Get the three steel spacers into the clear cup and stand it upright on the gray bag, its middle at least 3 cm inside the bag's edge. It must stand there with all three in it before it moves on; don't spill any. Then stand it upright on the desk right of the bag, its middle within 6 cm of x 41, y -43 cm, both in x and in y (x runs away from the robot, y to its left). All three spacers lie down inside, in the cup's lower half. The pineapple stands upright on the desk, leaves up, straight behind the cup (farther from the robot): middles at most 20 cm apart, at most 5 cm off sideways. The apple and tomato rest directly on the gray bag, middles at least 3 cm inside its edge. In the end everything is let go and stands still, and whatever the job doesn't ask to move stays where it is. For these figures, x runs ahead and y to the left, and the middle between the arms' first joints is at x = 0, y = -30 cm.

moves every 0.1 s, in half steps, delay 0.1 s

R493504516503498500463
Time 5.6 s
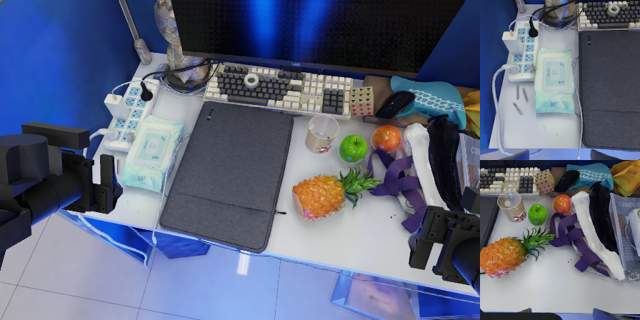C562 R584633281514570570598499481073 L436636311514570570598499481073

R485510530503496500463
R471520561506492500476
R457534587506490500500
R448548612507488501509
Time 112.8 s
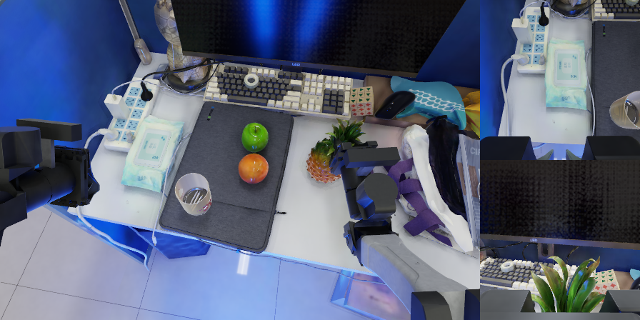C562 R560652349495494600600500505021 L429640313511575565599499485014

R497496500
hold
hold
hold
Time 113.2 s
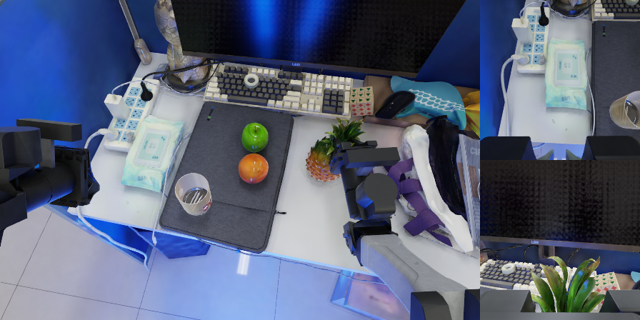C562 R560652349495493600600500505021 L429640313511575565599499485014

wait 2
R503500500500502500540
R503500500500502500540
R503500500500502500540
R503502500497502500529
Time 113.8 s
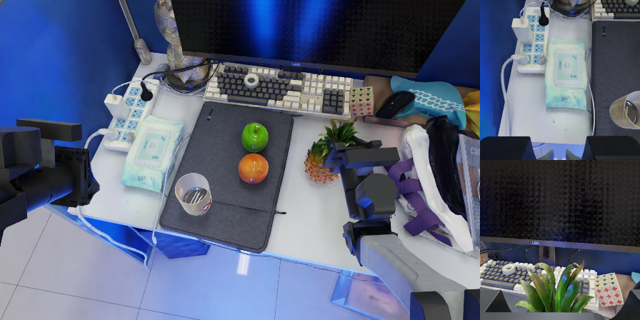C562 R559651349495493600600500505064 L429640313511575565599499485014

R503504500497502500510
R503504500497500500507
hold
hold
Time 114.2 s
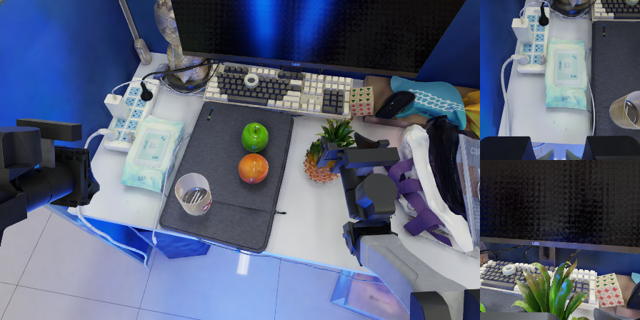C562 R559651349495493600600500505075 L429640313511575565599499485014

hold
R503502500
hold
R503504500
hold
R503480480497500500500
R503458460494500500500
R504452425486500500500
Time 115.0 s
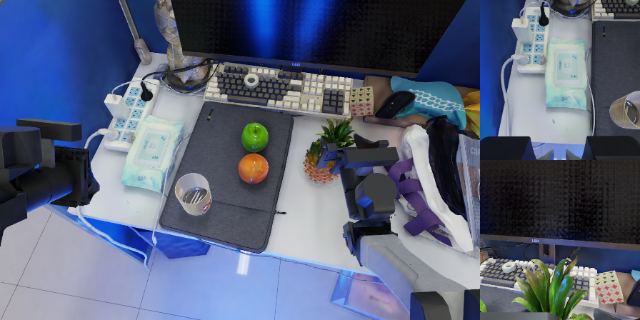C562 R559653347495497600600500505075 L429640313511575565599499485014

R505442404482500499500
R503452391480496497500
R505474387475490495500
R482510390466482492500
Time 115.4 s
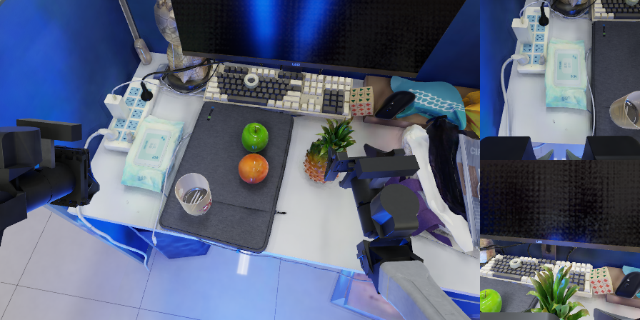C562 R560641332494503600600500506075 L429640313511575565599499485014

R462534393459474488500
R420550421456470488500
R381562444455468486500
R350558461459466488500
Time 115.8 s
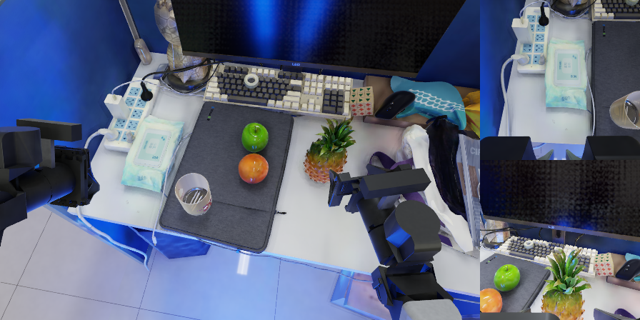C562 R552643319484520597598496517075 L429640313511575565599499485014

R347536470463468489500
R363518483470476487500
R373518487470480487500
R375528484467482485500
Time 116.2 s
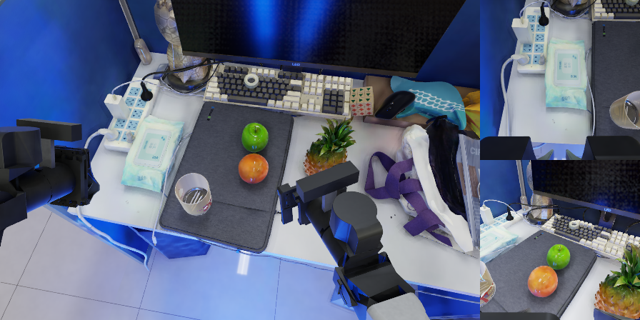C562 R524644315465535587592496538075 L429640313511575565599499485014

R375534481466484483500
R375536481466484483500
R377534480467484485500
R380534480467484485500
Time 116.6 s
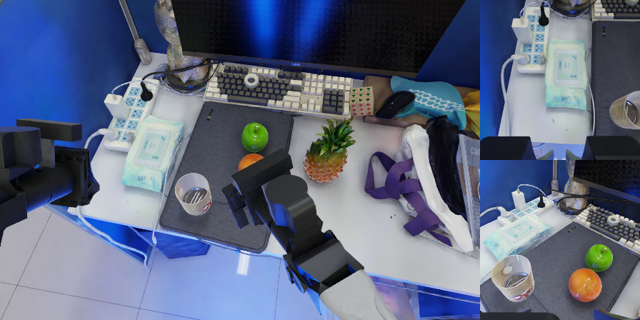C562 R501645313456548576585495552075 L429640313511575565599499485014

R381532478469486486500
R394532480470488487500
R404532478470490487500
R432532481474494489500
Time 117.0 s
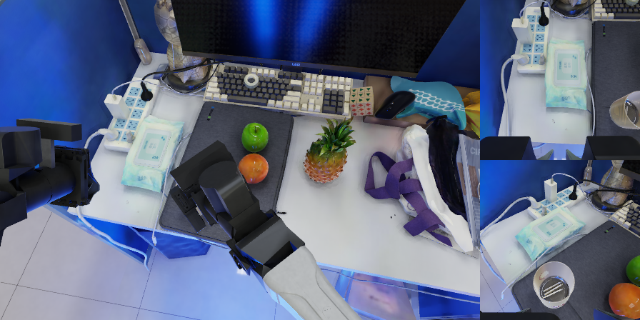C562 R480646310451558565578497562075 L429640313511575565599499485014

R453532485479498490500
R480532486482502493500
R493528493487504496500
R497522497490504499500
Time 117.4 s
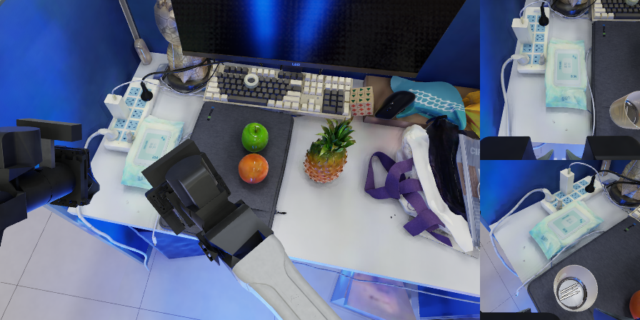C562 R475648308451564559576498565075 L429640313511575565599499485014

R494518500494504500500
R493516501496504501500
R493514504
R493512504
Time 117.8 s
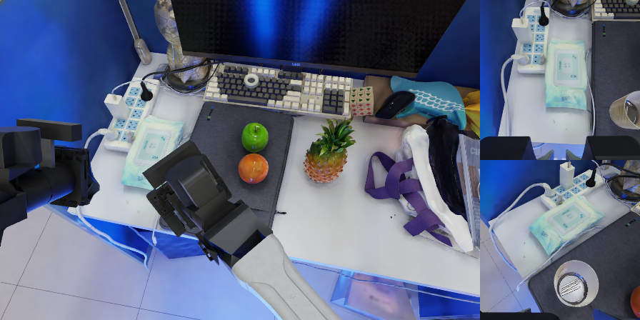C562 R475649308452566558577499564075 L429640313511575565599499485014

R493508504
R494500503
R497494503
R497490503
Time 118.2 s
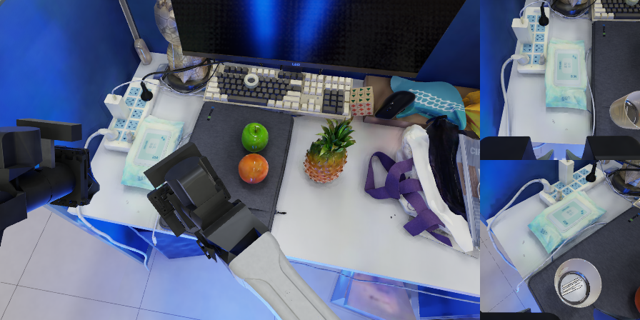C562 R475651308453567558577500563075 L429640313511575565599499485014

R499494501
R499494501
hold
hold
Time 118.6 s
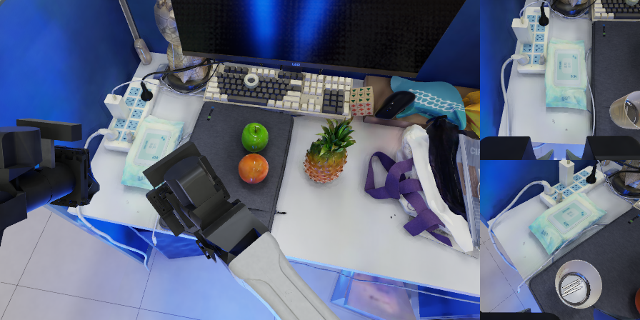C562 R474651308453566558577500563075 L429640313511575565599499485014

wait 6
R490510510500500500462
R479522519500498500462
R463542531500498500475
R454566539
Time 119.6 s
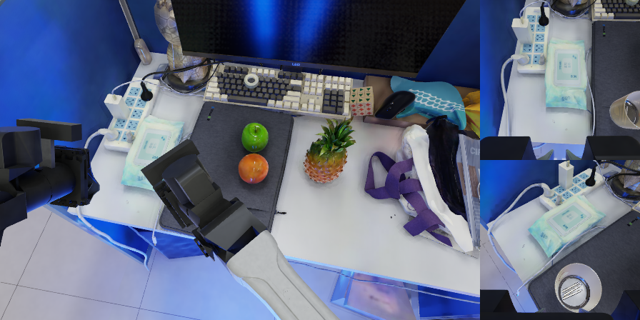C562 R472651311452565559577500563027 L429640313511575565599499485014

R456572536499498499509
R463566531
R472548526
R473532527
